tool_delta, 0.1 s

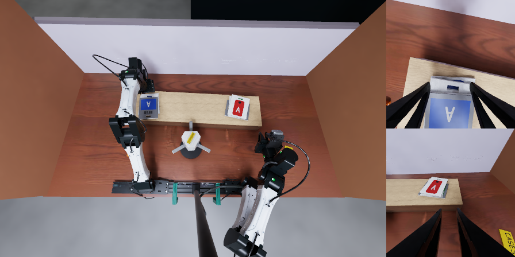R 349 690 219, 6 37 93, 100 -1 -6, 27. L -264 759 515, -5 93 36, 99 -1 16, 70. Camera 896, 1 94 34, 100 -1 0

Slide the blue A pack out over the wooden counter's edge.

R500500500500500500501 L514524513493506516501
